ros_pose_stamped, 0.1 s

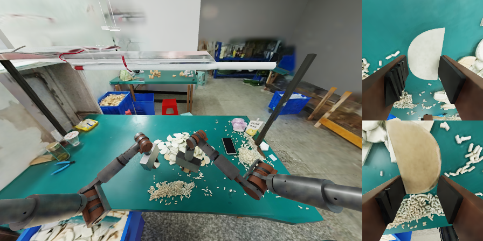R 551 -34 67, 7 5 -100, -40 -91 -7, 41. L 594 178 64, 7 -13 -99, 96 -25 11, 38. Base. Camera 150 -2 781, 79 0 -61, 0 -100 -1
right_pose: {position: {x: 0.5509, y: -0.0341, z: 0.0667}, orientation: {x: -0.978, y: 0.205, z: -0.029, w: 0.032}}
right_gripper: {position: 0.0411}
left_pose: {position: {x: 0.5942, y: 0.1780, z: 0.0644}, orientation: {x: 0.791, y: 0.607, z: -0.010, w: 0.074}}
left_gripper: {position: 0.0385}
base: {forward: 0.0000, left: 0.0000, turn_left: 0.000}

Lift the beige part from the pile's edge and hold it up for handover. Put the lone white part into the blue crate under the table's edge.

right_pose: {position: {x: 0.5443, y: -0.0199, z: 0.0672}, orientation: {x: -0.989, y: 0.125, z: -0.052, w: 0.057}}
right_gripper: {position: 0.0256}
left_pose: {position: {x: 0.5529, y: 0.2055, z: 0.0632}, orientation: {x: 0.834, y: 0.535, z: -0.018, w: 0.130}}
left_gripper: {position: 0.0262}
base: {forward: -0.0002, left: 0.0000, turn_left: 0.000}
